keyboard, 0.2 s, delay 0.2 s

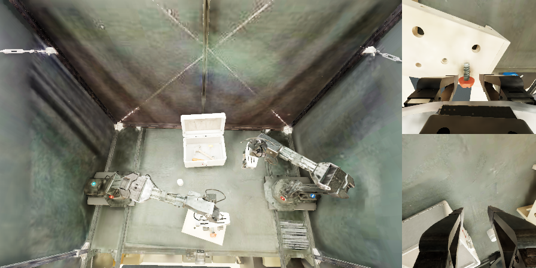R 239 956 286, -16 95 -28, -21 -31 -93, 32. L 65 969 -21, 11 95 -29, 99 -10 5, 34. Camera 1137, 1 90 44, 100 -1 0

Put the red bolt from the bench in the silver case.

L> f5
